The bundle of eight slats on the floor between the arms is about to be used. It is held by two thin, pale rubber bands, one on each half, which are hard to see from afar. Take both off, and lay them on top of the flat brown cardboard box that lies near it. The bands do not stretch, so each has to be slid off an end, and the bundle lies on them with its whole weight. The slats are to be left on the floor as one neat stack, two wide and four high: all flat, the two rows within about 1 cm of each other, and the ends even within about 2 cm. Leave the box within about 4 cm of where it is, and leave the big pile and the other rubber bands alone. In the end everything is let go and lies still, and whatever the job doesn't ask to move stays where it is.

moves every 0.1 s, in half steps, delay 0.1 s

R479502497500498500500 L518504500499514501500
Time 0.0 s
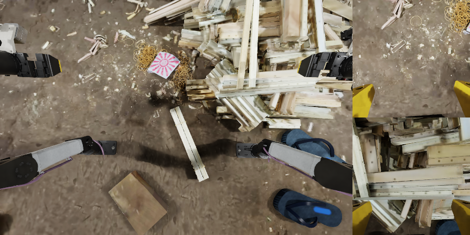C581 R613600307501589545600501495094 L391601312504589545600498495095

R458504493500496500500 L537508501500530503500
R423506485500494500500 L567516500500554506500
R401500476500494500500 L589522499499574507500
R382502465503494500500 L609528495501590508500
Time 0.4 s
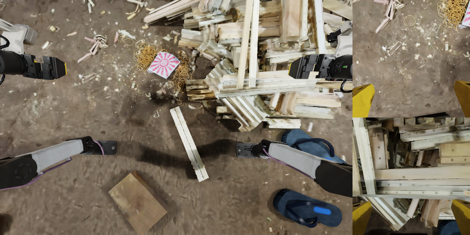C581 R601602306498590544600501503094 L399604312510590542597501475095

R374508455503496500500 L616530493501598508500
R373524444500498500500 L620542488501602508500
R376528441500502500500 L621546487499604507500
R386536436501506499500 L624554484498604509500
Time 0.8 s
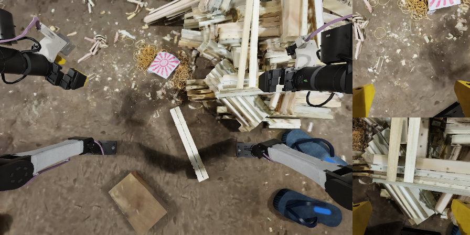C581 R579604299493591542599500516094 L415608311523591535577505436095

R393540434503508500500 L625556480498606509500
R401548428504508501500 L627562474499606507500
R405552426506508502500 L628564469499606507500
R407558423506508502500 L631568464499604507500
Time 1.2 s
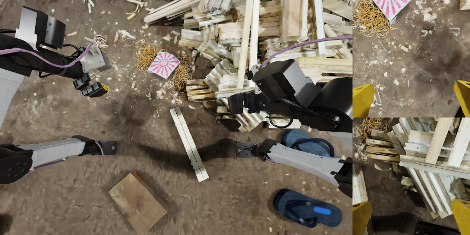C581 R556614283491592539596499527094 L437618307531594516526507404095

R407562423506508502500 L634570461498604506500
R413570420506508502500 L636574452498604506500
R418574417506508502500 L637576448496602507500
R424576411506506505500 L642570442498600506500
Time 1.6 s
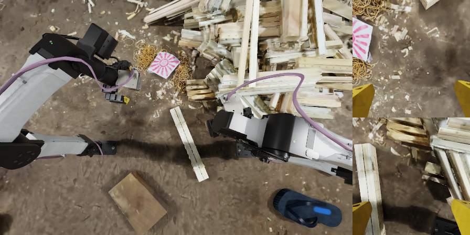C581 R542625268490592538595497532094 L456629301529596499479506402095

R425576410506506505500 L645564442497598503500
R432578405506504505500 L639560436497592503500
R437580402506504505500 L635562429496588504500
R448574408506504505500 L617560428495578506500
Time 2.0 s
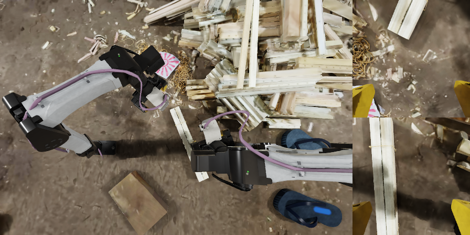C581 R530638250488592537593497537094 L481642293521597486434504425095

R454568416505504507500 L603556428493572507500
R465552440506506505500 L573544439492558509500
R473542455506506505500 L551536449492546512500
R486522480507506504500 L515520465492528512500
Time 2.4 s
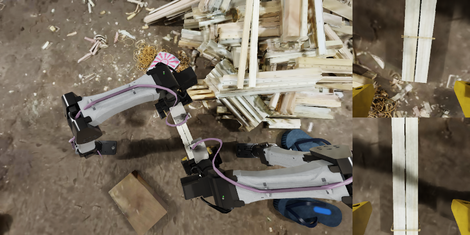C581 R522650235486592536592499540094 L501650283515597481411505454095

R494506498506506502500 L491510476492516512500
R501496508507506501500 L476504484492508512500
R504496511508504499500 L477502487492504512500
R505496512510504498500 L481502488492502509500
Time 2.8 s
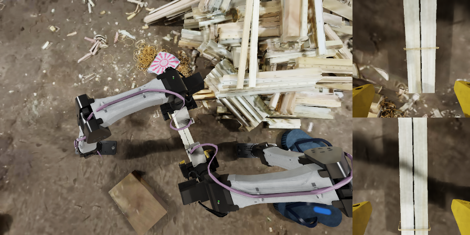C581 R520652232484592535592501538094 L504652281512597479407504463095

R505496512510502498500 L482502490492502509500
R506496511508502497500 L484504491493502507500
R507498507505500497500 L488506492495500506500
R506498502 L493506493496500504500
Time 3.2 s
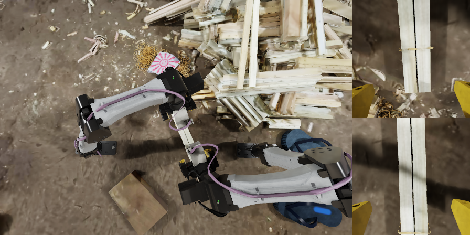C581 R520652233484591538593500537094 L502652280510597478407501463095

L496506496
L499504499
hold
hold
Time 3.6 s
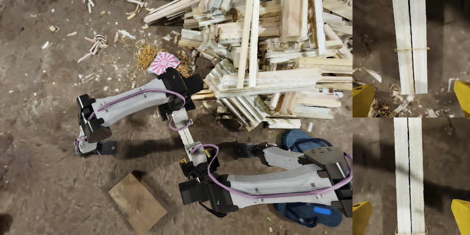C581 R521652234485591540593499537094 L501652279508597477407499464095

hold
hold
R487520499497500503500 L512516495501498496500
R476542500496498507500 L523532489502496494500
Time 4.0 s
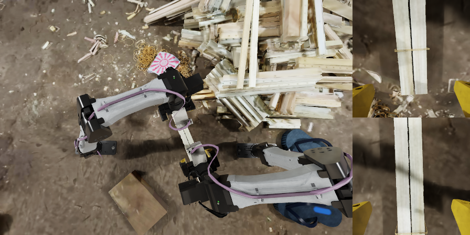C581 R521652234485591540593499537094 L502653279508597476407499463095

R475562504496498507500 L524548479502496494500
R482576508498498506500 L524554473502494494500
R487578512 L525550469502496494500
R487576515 L526544470502496494500
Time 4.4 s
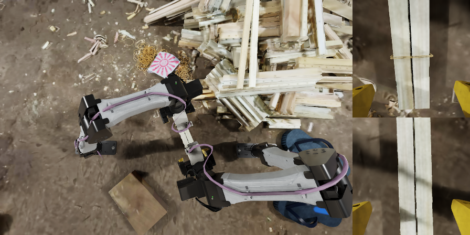C581 R519662234484591539593500538094 L502662276507597476407497463095

R490572515497498503500 L527536476504496493500
R492570515 L523540477502496494500
R499556513499498499500 L514536478500498497500
R504544511500498497500 L510532480
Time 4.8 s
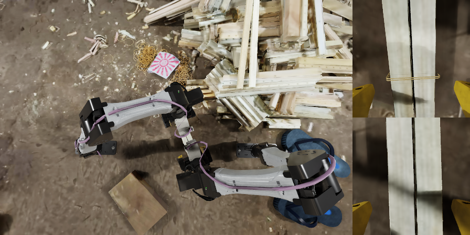C581 R518672236485591540593499537094 L504667273508597476407498463095

R503528508 L509522484
R505518507 L508516488
R507514507 L508508491
R507512507 L507506493
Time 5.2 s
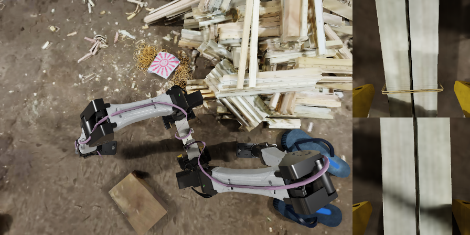C581 R518674236484591539593500537094 L504669272508597476407499463095

R509512508 L505506491
R509512508 L505506491
R507510507 L504504493
R503506503 L504502496
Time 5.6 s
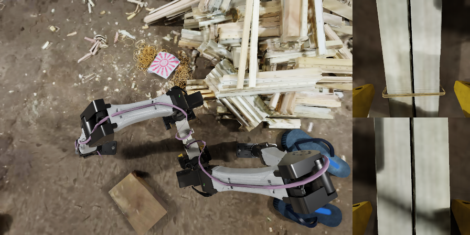C581 R519675237485591540593499538094 L505669271509597476407499462095

hold
hold
hold
hold
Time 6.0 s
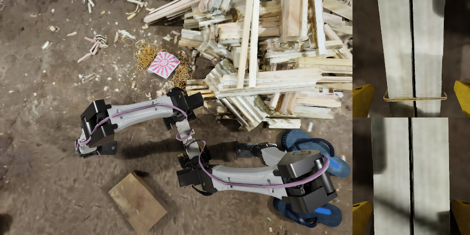C581 R519675237485591540592499538094 L505670271509597476408499462095

hold
R501500499499500499460 L497500500501500501460
R501500499499500499460 L499500501501500501460
R501500499499500499460 L497500500501500501476
R501500499499500499479 L500500500501500501494
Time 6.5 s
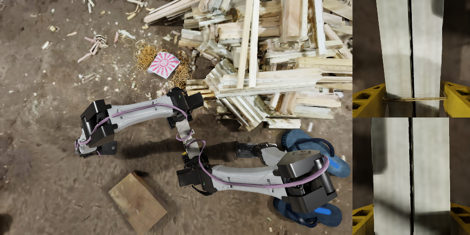C581 R519675237485591539592499538051 L505670271509597476408499462059

R501500499499500499488 L500498500501500501494
R501500499499500499489 L500498500501500501494
R501500499499500499489 L500500500501500501504
L500500500
R503494500 L499494501
R506486500 L497488500
R503480500 L499484501
R501472499 L500480503
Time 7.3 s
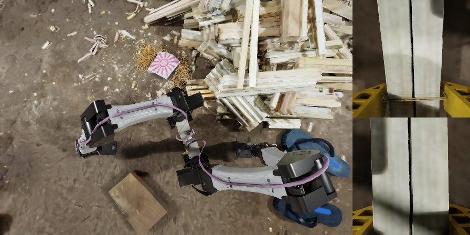C581 R519675237485591539592499538047 L505670271509597477408499462059

R501474499 L501480501
R499474499 L499480501
R499478499 L497482500
R497478497 L497484500
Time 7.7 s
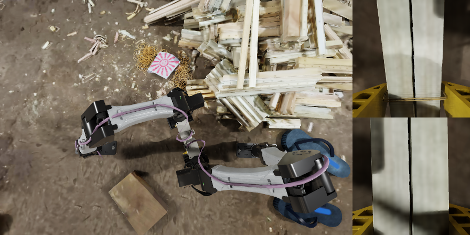C581 R519674237486591540592497538047 L505669271509597477408499462059

R497478497 L497484500
R497478497 L497484500
R497480497 L497484500
R497484497 L497488500
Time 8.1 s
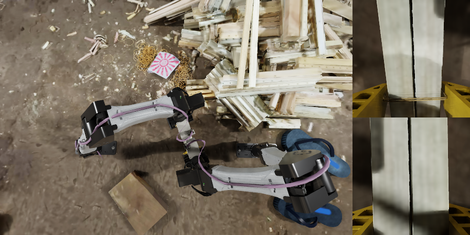C581 R519673237487591539592497538047 L505668270508597477408499462059

R496490499 L497492500
R497494500 L497494500
R496496502 L500496500
R496496502 L500494500
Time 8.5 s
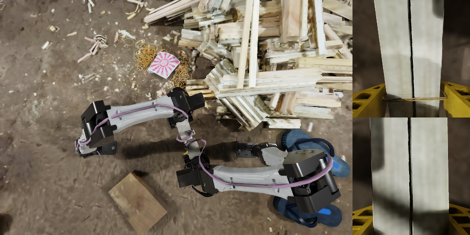C581 R519672237487592538592498538047 L505668270507597477408498462059

R497496503 L501496501
R497496503 L501496501
R496496502 L501496501
R496498502 L503496500
R495498503 L504496501
R495498503 L504496501
R495498503 L504496501
R496498502 L501494511
R495498503 L497492521500502497500
R495498503 L491492535
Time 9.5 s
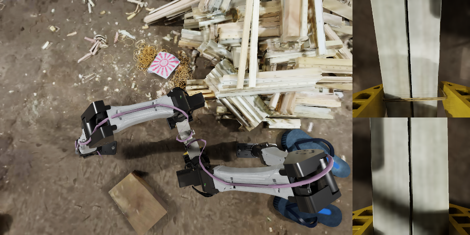C581 R519672237487592538592497538047 L505668270507597476408498462059

R496498502 L485494548
R497500497 L479500557
R498500496 L480502559
R498502496 L478504558503504500500
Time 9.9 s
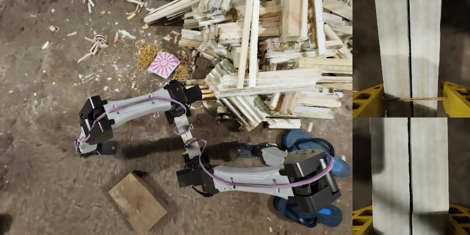C581 R519672238486590540593498538047 L502666277509596475408498461059

R500502494 L478506558504506501500
R501504493 L477512560503506503500
R502504491 L477516562504506504500
R502506491494498498490 L476520564504504504500
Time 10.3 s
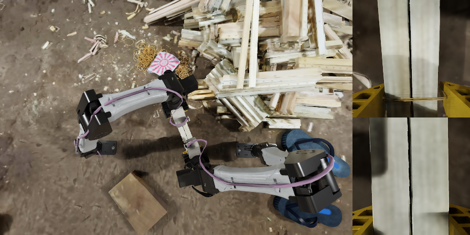C581 R518671239485590542593499537047 L500664283510596474408500462059

R504508490494498498490 L474526565503504505500
R504508490 L474528565505502507500
R504506493 L477530568506502505500
R502504494 L482530551506502505500
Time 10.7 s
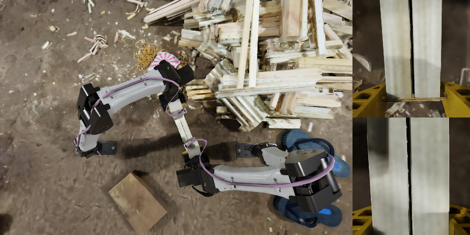C581 R519671238485590540593499537047 L497663291511596474408500461059

R503504497 L486530533505502507500
R501498511507500501490 L491536513502504510500
R498496517511502502490 L492538503501504508500
R500496518511502502490 L493540502501504508500
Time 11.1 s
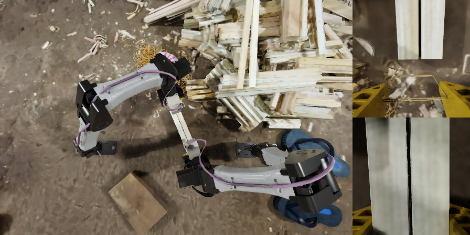C581 R519672235486593534593500538047 L496661296513596476408502460059

R498496517511502502490 L493542502499504510500
R500496516510502501490 L493540502501504508500
R499498513507502501490 L495532503500502506500
R501500508 L499512501
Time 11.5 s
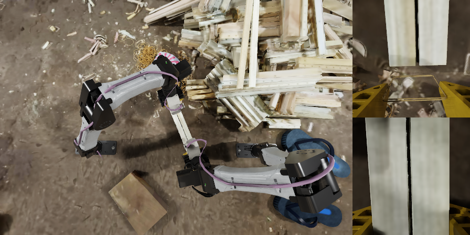C581 R519672236485592537593499538047 L495666297509597475408499461059

R500500506
hold
hold
L500496500
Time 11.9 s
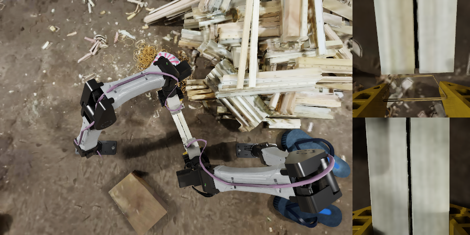C581 R519671237485591539593499538047 L495667297508597476408498462059

L500494500
L500494500
L501492499
L501492499
L503494500
L501494501
L501492501
R500508497 L483468493493500502500
R500516497496498499490 L464442484488502505500
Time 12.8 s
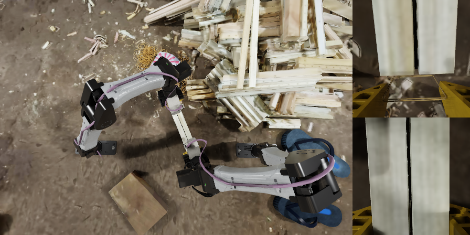C581 R519671237485591539593499538047 L494668297508597476408498462059

R500520497494498498490 L452400482482500500500
R500522497493500499490 L447362485480496490500
R497520495491500498490 L452346476477486477500
R497518495491500498490 L455350457475480468500
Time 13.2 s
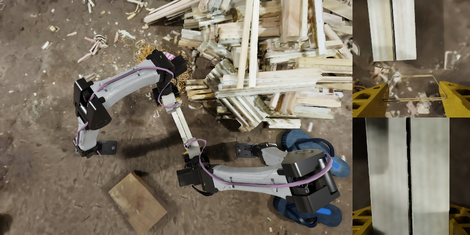C581 R519674238486591539593498537047 L488653296511595470408498460059

R497516495491498498490 L467392407471478466500
R498512493491498498490 L478434368466478470500
R498510493493498499490 L488468345462478474500
R498510493493498499490 L503478337463478473500
